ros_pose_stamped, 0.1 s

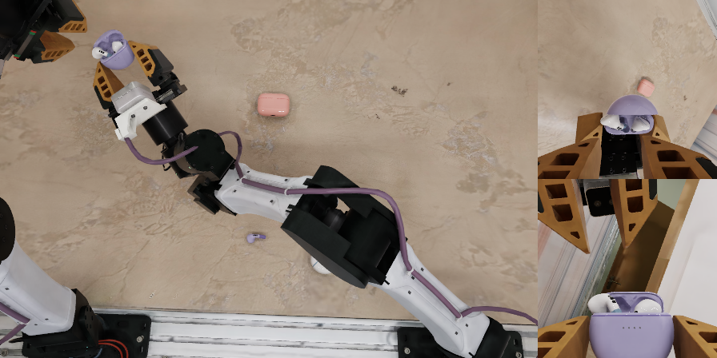R 380 239 231, 69 56 46, 43 -83 36, 49. L 378 285 285, 31 -43 -85, 52 -68 53, 21. Camera 18 16 802, 31 0 -95, 4 -100 1
right_pose: {position: {x: 0.3804, y: 0.2387, z: 0.2309}, orientation: {x: -0.443, y: -0.271, z: -0.847, w: 0.115}}
right_gripper: {position: 0.0491}
left_pose: {position: {x: 0.3780, y: 0.2852, z: 0.2847}, orientation: {x: 0.912, y: 0.306, z: 0.082, w: 0.261}}
left_gripper: {position: 0.0212}

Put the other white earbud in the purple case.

right_pose: {position: {x: 0.3854, y: 0.2436, z: 0.2117}, orientation: {x: -0.446, y: -0.279, z: -0.844, w: 0.101}}
right_gripper: {position: 0.0419}
left_pose: {position: {x: 0.3824, y: 0.2862, z: 0.2651}, orientation: {x: 0.914, y: 0.314, z: 0.070, w: 0.247}}
left_gripper: {position: 0.0217}
